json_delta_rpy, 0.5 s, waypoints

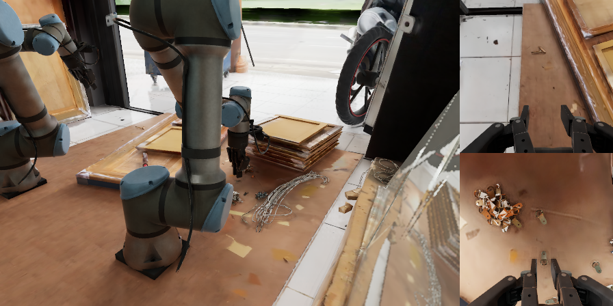R 452 -336 36, 0 0 -100, -52 -86 0, 23. L 434 436 282, 43 0 -90, 0 -100 0, 49. Camera -442 -845 575, 78 47 -41, 52 -85 0

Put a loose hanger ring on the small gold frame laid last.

{"right": {"position": {"x": -0.8, "y": -0.5, "z": -21.4}, "grip": 0.28}, "left": {"position": {"x": 0.0, "y": 0.1, "z": 0.0}, "rotation": {"roll": 0.1, "pitch": 0.0, "yaw": 0.0}, "grip": 0.57}}
